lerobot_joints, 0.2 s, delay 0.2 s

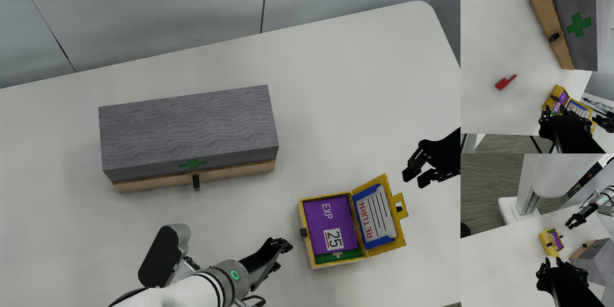R joints 52 67 -152 -30 -43 -88 1, 326 -299 147, -16 49 -86, 41 82 40, 23. L joints -33 -105 143 104 147 52 63, 260 -63 87, 22 -59 -78, 56 -58 59, 33. Camera 164 37 900, 33 -7 -94, -22 -98 0
{"right_j1.pos": 51.8, "right_j2.pos": 67.1, "right_j3.pos": -151.9, "right_j4.pos": -29.5, "right_j5.pos": -42.9, "right_j6.pos": -87.9, "right_j7.pos": 0.7, "right_grip.pos": 36, "left_j1.pos": -33.4, "left_j2.pos": -105.1, "left_j3.pos": 143.1, "left_j4.pos": 104.0, "left_j5.pos": 146.6, "left_j6.pos": 51.6, "left_j7.pos": 63.5, "left_grip.pos": 53}

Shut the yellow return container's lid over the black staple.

{"right_j1.pos": 47.9, "right_j2.pos": 66.4, "right_j3.pos": -151.3, "right_j4.pos": -29.2, "right_j5.pos": -40.3, "right_j6.pos": -86.6, "right_j7.pos": 7.7, "right_grip.pos": 38, "left_j1.pos": -41.2, "left_j2.pos": -100.6, "left_j3.pos": 145.3, "left_j4.pos": 104.0, "left_j5.pos": 140.1, "left_j6.pos": 54.9, "left_j7.pos": 68.6, "left_grip.pos": 51}
